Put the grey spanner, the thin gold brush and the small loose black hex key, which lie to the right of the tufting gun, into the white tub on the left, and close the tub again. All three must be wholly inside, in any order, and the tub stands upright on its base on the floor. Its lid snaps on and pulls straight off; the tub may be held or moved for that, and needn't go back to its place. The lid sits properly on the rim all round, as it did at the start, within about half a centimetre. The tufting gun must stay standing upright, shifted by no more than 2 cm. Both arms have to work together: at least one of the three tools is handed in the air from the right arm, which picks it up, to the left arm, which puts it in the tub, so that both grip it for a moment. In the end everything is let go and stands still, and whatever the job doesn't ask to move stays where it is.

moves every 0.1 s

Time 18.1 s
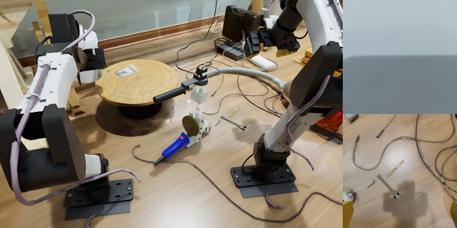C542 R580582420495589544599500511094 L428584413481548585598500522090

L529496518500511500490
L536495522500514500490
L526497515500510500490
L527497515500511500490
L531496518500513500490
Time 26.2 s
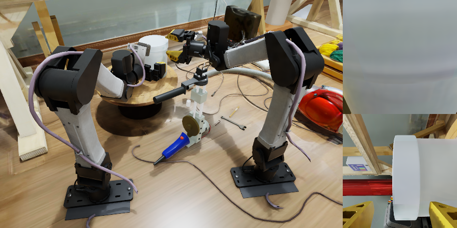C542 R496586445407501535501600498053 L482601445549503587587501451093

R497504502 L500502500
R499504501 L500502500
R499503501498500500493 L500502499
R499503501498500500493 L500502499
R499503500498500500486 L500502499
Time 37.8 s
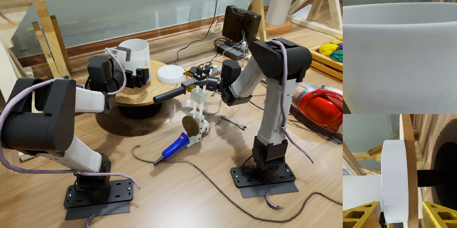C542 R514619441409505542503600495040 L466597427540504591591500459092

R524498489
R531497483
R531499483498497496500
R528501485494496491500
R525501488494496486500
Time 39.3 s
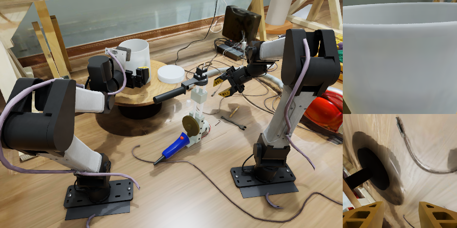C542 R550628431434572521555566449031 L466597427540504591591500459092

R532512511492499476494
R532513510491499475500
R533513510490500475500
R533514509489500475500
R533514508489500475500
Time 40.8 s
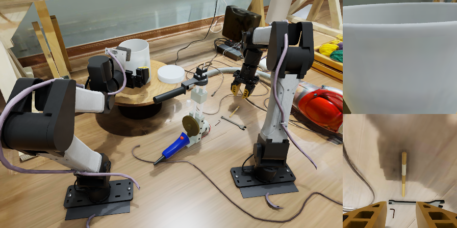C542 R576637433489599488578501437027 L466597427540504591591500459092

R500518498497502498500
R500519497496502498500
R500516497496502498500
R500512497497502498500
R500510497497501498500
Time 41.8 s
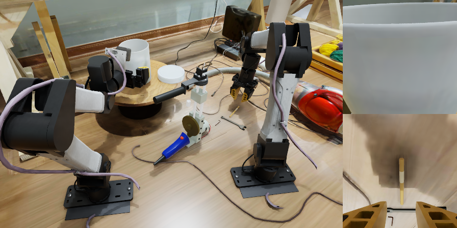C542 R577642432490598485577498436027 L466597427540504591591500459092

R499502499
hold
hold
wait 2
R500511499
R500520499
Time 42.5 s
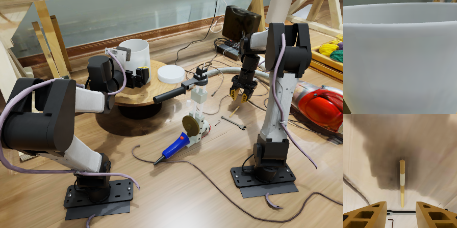C542 R577644432490598486577498436027 L466597427540504591591500459092

R500519498
R500517497
R500514500
R500513499
R500510499
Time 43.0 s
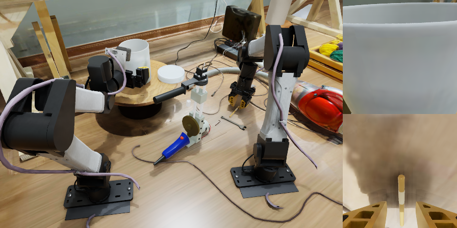C542 R576651432490598485577498436027 L466597427540504591591500459092

R500507499
R500507501
R500508500
R500509500
R500508499
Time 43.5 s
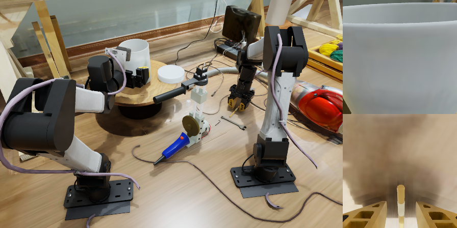C542 R576654431490598485577498436027 L466597427540504591591500459092

R500506500
R500505500
R500505500
R500505500500500500495
R500505500500500500495
R501505499500500500492
R502505498500500499492
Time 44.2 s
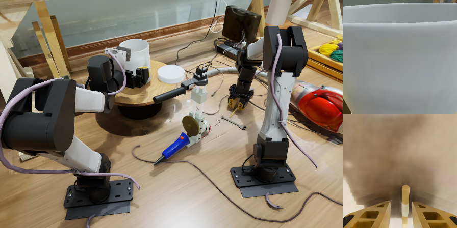C542 R576654432489598486577499437019 L466597427540504591591500459092

R503505498499500499492
R503505497499500499493
R503505497499500499494
R503505496498500499495
R502505496498500499495
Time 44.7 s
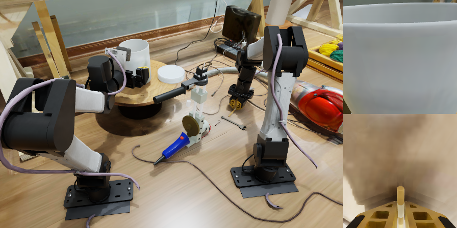C542 R576654432490599487577500437005 L466597427540504591591500459092

R502505496
R502505496
R502505496
R502505496498500499506
R502505496
R502505496
R502505496
R502505496
R502505496
R502505496
R502505496
R502505496
R502505496
R502505496
R502505496
R502505496
R502494496 L500493500500500500506
R502483496 L500485500
R501468498 L501477501
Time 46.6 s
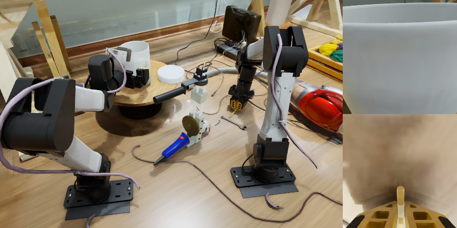C542 R576654431490598484577497437005 L466598428540508591591499460092

R498454505 L501469501505500500500
R497450515508500501500 L501471500505500500500
R490449518516495503500 L501476503507502505500
R483448515522489505500 L501477506509504510500
R477446512525485506500 L505479511511508516500
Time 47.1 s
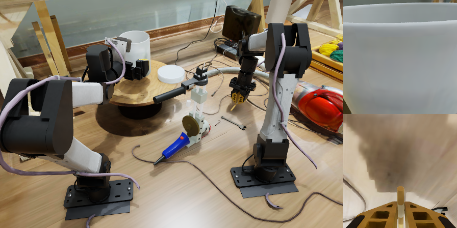C542 R574642430492599487580499440005 L467589430542504591591506458092

R473448507525482508500 L506484516511510520500
R472453503523481508500 L510490517511511522500
R471455502522480509500 L512491516512512523500
R470455502522480509500 L516493515513512524500
R469454501522479509500 L517495515513512524500
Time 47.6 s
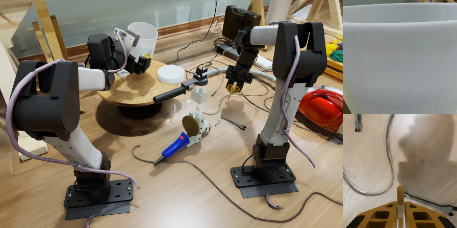C542 R566629433486598511590517461005 L470585438551505586580534450092

R469453500523479509500 L520499514513512524500
R469452499523479509500 L524502513513512524500
R469452498523479509500 L528505512513512524500
R468452498522478509500 L532506512514513523500
R469453497522478508500 L528506509512512520500
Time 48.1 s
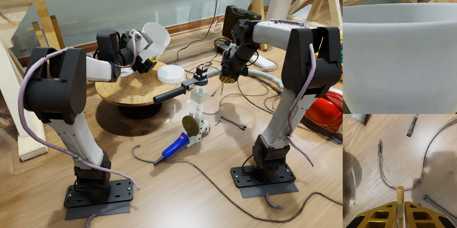C542 R555617435475591531595530489005 L478588445560509579560561448092

R469453496522478508500 L524505507511510517500
R469452494523478508500 L516501502508507511500
R469452494523478509500 L511498500505505507500
R469451493523478509500 L507497498503503504500
R469452492522478508500 L507497499502503502500
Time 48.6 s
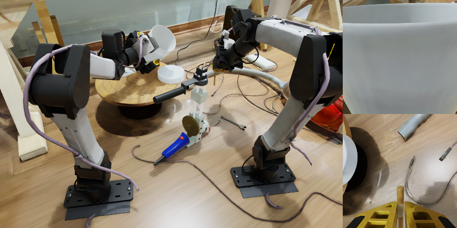C542 R545605438460579546592536518005 L481589447563511577549571449092

R468451491522477508500 L507498498502503501500
R469451490523477508500 L506498498501503500500
R469450490523477508500 L505499499
R470450488523477508500 L503498499
R470450487523477508500 L502499500
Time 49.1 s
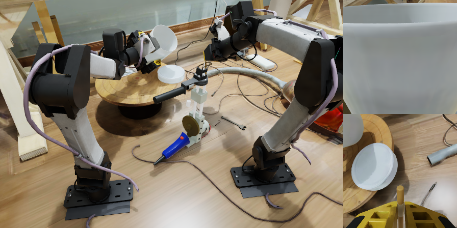C542 R534593439444564552582533547005 L483589446565511575548571449092

R470448486524477508500
R470447485524477508500
R470446484525476507500
R471444484525476507500
R473443485525477508500
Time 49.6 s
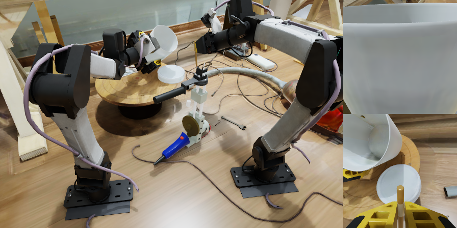C542 R523582439428547551566524571005 L483589446565511575548571448092

R479449486521482507500
R481453487518484506500
R482457488516485505500
R483456489517486506500
R486458489516487506500
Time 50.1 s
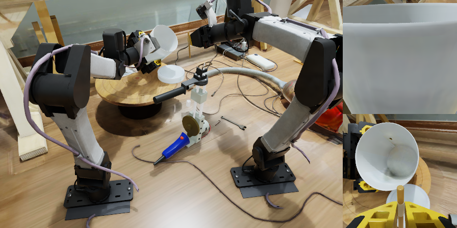C542 R516574439419537546554515583005 L483589446565511575548571448092

R489462488513489505500
R490464489512490504500
R490464489512490504500
R490463489513490505500
R491463489513490505500
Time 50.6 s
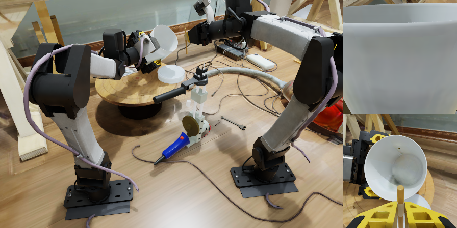C542 R513570439416533543548510587005 L483589446565511575548571448092

R491464488512490505500
R493466489511492504500
R494469489509493504500
R496470489509494503500
R497470489508494503500
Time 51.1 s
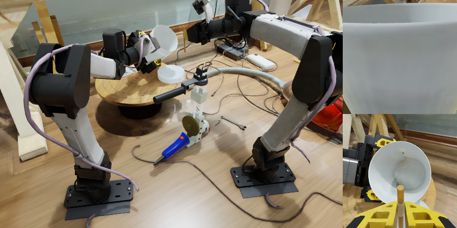C542 R512569439414531541546508589005 L483589446565511575548571448092

R497470489508494504500
R497471489508495504500
R498478490506496503500
R500483492505497502500
R501487494504498501500
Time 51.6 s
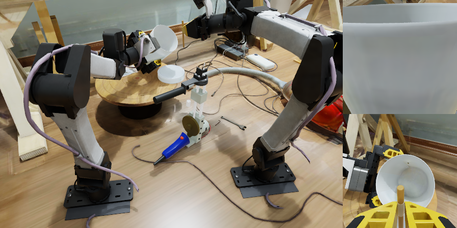C542 R510563437412526539541504591005 L483589446565511575548571448092

R501491495
R502495497
hold
hold
R501502501
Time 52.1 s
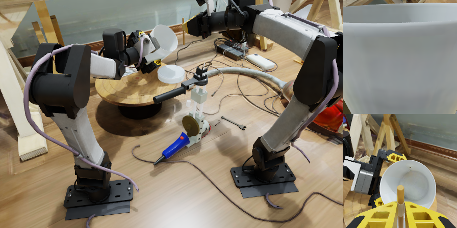C542 R510561436411525538540502591005 L483589446565511575548571448092

R500501501
R500501501
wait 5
R488499506
R475497510
R465501516
R462510522497502500500
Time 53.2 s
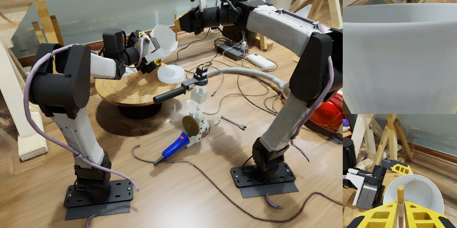C542 R502558437410524536537500593005 L483589446565511575548571448092

R469519524496504500500
R476523522496504499500
R487519516496504499500
R490519514497503500500
R491517513498502500500
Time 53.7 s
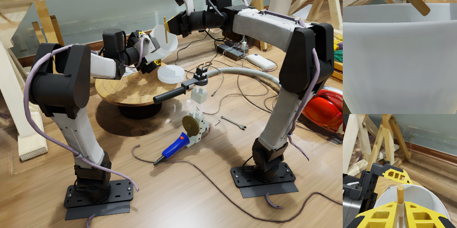C542 R495562442411523539540500592005 L483589446565511575548571448092

R491523512497502500500
R491527511495501499500
R492528509494501498500
R493530509494501498500
R493530509494501498500
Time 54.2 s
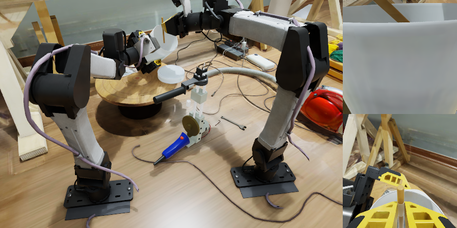C542 R493563445410522539539499592005 L483589446565511575548571448092

R493531508494501498500
R493532508494501498500
R493531508494501498500
R495529507494501498500
R496526505494501498500
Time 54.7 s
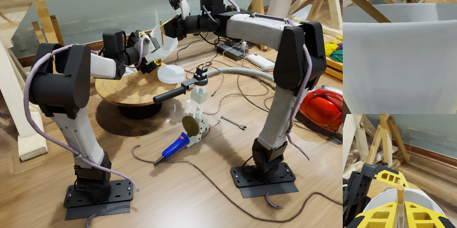C542 R492565446410522539539499592005 L483589446565511575548571448092

R497525504494501498514
R496524504494501498514
R497524504494501498508
R497520504495501498500
R499512503497501499500
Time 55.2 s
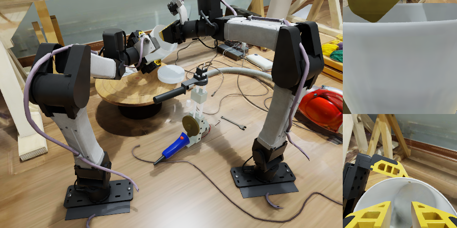C542 R491571447411525538540502592018 L483589446565511575548571448092

R499504501
hold
hold
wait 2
R508496493
R515491485
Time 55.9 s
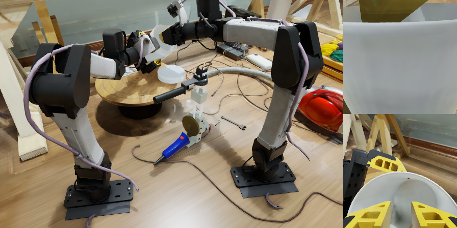C542 R491573447412526539541503591018 L483589446565511575548571448092

R525484476
R532472469
R532468470504499502500
R533477474500501502500
R533489477495503500500
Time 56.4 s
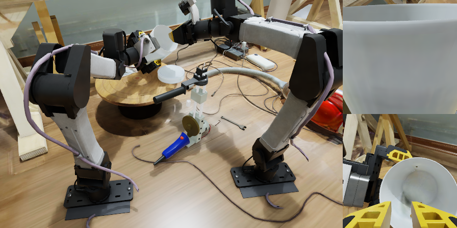C542 R501569437413528540543506590018 L483589446565511575548571448092

R527500484488506499500
R520501491485508500500
R515504498482511500500
R515505503481513499500
R515503506481514500500
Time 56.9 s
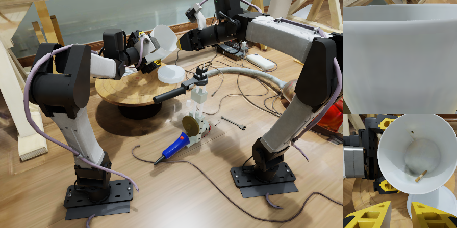C542 R508577433419543539553526581018 L483589446565511575548571448092

R514499509483515500500
R513501511482515500500
R513504510481516499500
R515506510482517499500
R516507508484518499500
